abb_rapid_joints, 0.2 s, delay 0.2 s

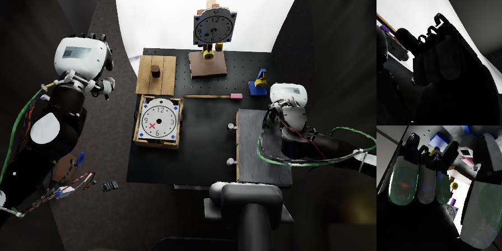R joints -26 -65 49 101 61 -143, 445 -152 61, 15 45 -88, -95 30 -1, 20, tips 40 94 68, 43 51 75, 23 76 1, 39 72 -12, 53 71 -25. L joints -1 -19 38 87 25 -25, 444 293 249, 36 -54 -76, 92 10 37, 15, tips 34 -93 74, 36 -56 80, 15 -76 10, 30 -76 -4, 44 -76 -15. Camera 114 81 784, 36 2 -93, 6 -100 0
T_ROB_R: MoveAbsJ [-25.9,-65.3,49.3,100.9,61.2,-143.4], vmax, fine, tool0;
T_ROB_R: g_MoveTo 20.0;
T_ROB_R: Set_thumb [40.3,93.9,67.6];
T_ROB_R: Set_index [43.2,51.3,75.2];
T_ROB_R: Set_middle [23.1,75.7,0.5];
T_ROB_R: Set_ring [38.8,72.2,-11.7];
T_ROB_R: Set_little [53.0,71.0,-25.4];
T_ROB_L: MoveAbsJ [-1.1,-19.3,37.5,87.3,24.7,-24.6], vmax, fine, tool0;
T_ROB_L: g_MoveTo 15.4;
T_ROB_L: Set_thumb [33.7,-93.3,73.9];
T_ROB_L: Set_index [35.9,-55.7,80.1];
T_ROB_L: Set_middle [14.8,-76.4,9.9];
T_ROB_L: Set_ring [30.5,-76.2,-3.8];
T_ROB_L: Set_little [43.9,-76.4,-14.8];

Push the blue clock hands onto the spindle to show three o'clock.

T_ROB_R: MoveAbsJ [-24.8,-62.4,43.9,85.1,57.5,-144.2], vmax, fine, tool0;
T_ROB_R: g_MoveTo 0.0;
T_ROB_R: Set_thumb [40.3,94.7,67.7];
T_ROB_R: Set_index [43.3,50.9,75.4];
T_ROB_R: Set_little [53.3,71.1,-24.9];
T_ROB_L: g_MoveTo 21.0;
T_ROB_L: Set_thumb [33.7,-92.7,73.7];
T_ROB_L: Set_index [35.9,-56.2,79.9];
